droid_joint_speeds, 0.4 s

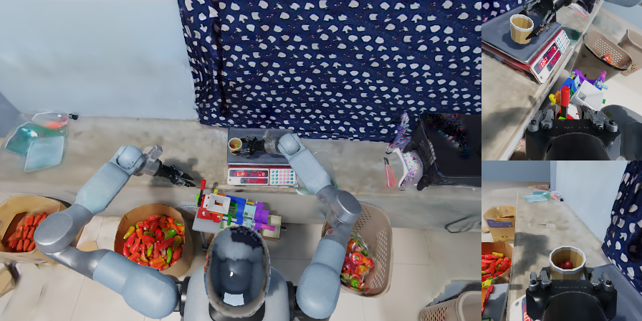R joints 13 65 -43 56 45 -15 -45, 696 47 176, 28 81 -52, 96 -29 7, 62. L joints -49 -22 85 -88 -66 31 61, 477 221 213, 5 -69 -72, -87 -38 30, 40. Camera -88 -12 1334, 52 2 -85, 4 -100 0

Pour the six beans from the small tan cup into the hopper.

[-0.02, -0.14, -0.01, 0.33, -0.12, 0.03, -0.10, 0.79, 0.00, 0.00, 0.00, 0.00, 0.00, 0.00, 0.00, 0.61]
